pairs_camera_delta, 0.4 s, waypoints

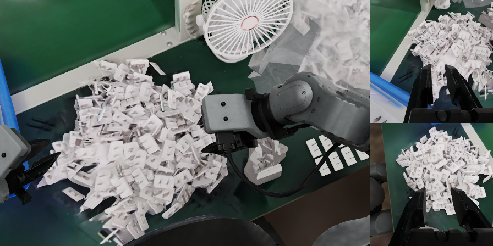R 32 19 624, -70 29 65, -15 -95 26, 37. L -207 41 624, 56 -39 74, 71 68 -18, 21. Camera 737, 0 -25 -97

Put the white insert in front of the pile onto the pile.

R: position x=+3 y=+1 z=+2 rotation rx=-0.1 ry=+0.5 rz=-0.2 grip=-1 | L: position x=+0 y=+0 z=+0 rotation rx=+0.0 ry=+0.1 rz=+0.0 grip=-1
